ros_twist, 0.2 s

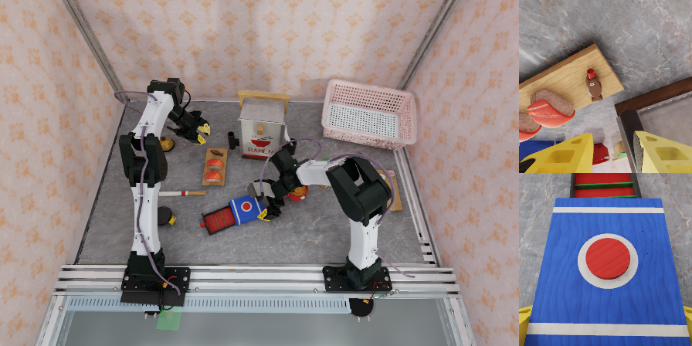R 240 2 27, -26 72 -64, 94 33 0, 78. L 476 192 100, -2 -52 -86, 90 -39 21, 26. Camera -165 -1 939, 50 -1 -86, 0 -100 1

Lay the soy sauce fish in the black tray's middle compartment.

right_twist: {linear: {x: 0.000, y: 0.000, z: 0.000}, angular: {x: 0.00, y: 0.00, z: 0.00}}
right_gripper: {position: 0.069}
left_twist: {linear: {x: 0.004, y: -0.001, z: -0.024}, angular: {x: 0.02, y: 0.04, z: 0.00}}
left_gripper: {position: 0.027}
